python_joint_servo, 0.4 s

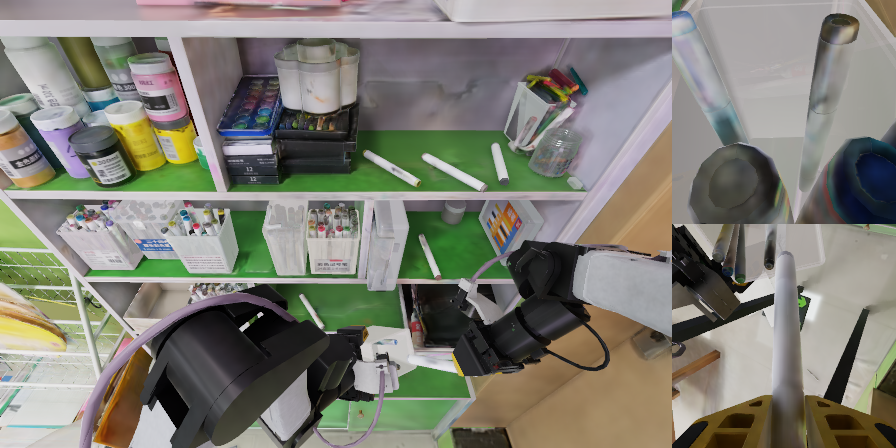R joints -8 98 60 -60 -25 -24, 263 -204 105, -7 45 -89, 24 -86 -45, 15. L joints -41 137 41 64 3 52, 338 -60 -29, 61 -59 -53, -74 -17 -65, 76. Camera 61 3 605, 73 1 -68, 1 -100 0
right.servo_j([-0.140, 1.710, 1.046, -1.051, -0.435, -0.422])
right.gripper.move(0.015)
left.servo_j([-0.715, 2.396, 0.724, 1.108, 0.051, 0.905])
left.gripper.move(0.076)

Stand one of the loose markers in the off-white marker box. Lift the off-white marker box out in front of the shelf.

right.servo_j([-0.042, 1.994, 1.211, -0.903, -0.437, -0.322])
right.gripper.move(0.011)
left.gripper.move(0.034)
